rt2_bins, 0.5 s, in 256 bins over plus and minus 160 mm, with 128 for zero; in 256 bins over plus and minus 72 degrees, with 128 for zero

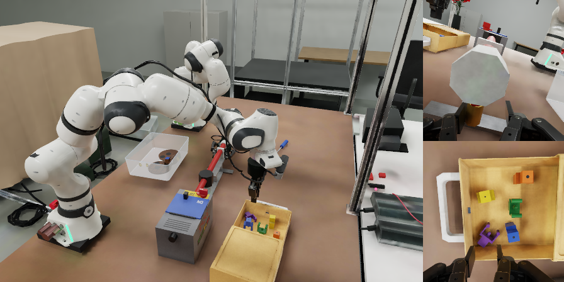R 593 -230 137, 0 0 -100, -5 -100 0, 36. L 316 123 56, 0 -98 -17, -95 -6 31, 55. Camera 767 -1175 890, -31 83 -47, 94 35 0

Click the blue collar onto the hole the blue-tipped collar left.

0 128 128 128 128 128 128 151 127 127 128 128 128 128 254
